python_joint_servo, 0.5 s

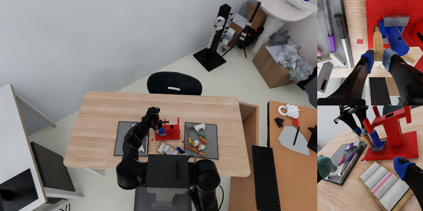R joints -27 10 -18 77 13 19 38, 184 -38 112, 88 45 -11, 37 -82 -44, 94. L joints -58 -4 57 37 -59 29 80, 334 58 89, -18 -8 -98, 7 -99 7, 13. Camera -111 17 1246, 47 2 -88, 2 -100 -2
right.servo_j([-0.475, 0.179, -0.313, 1.346, 0.234, 0.329, 0.658])
right.gripper.move(0.094)
left.servo_j([-1.016, -0.075, 1.003, 0.638, -1.022, 0.506, 1.398])
left.gripper.move(0.013)

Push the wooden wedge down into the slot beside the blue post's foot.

right.gripper.move(0.095)
left.servo_j([-1.015, -0.058, 1.003, 0.598, -1.025, 0.490, 1.378])
left.gripper.move(0.000)
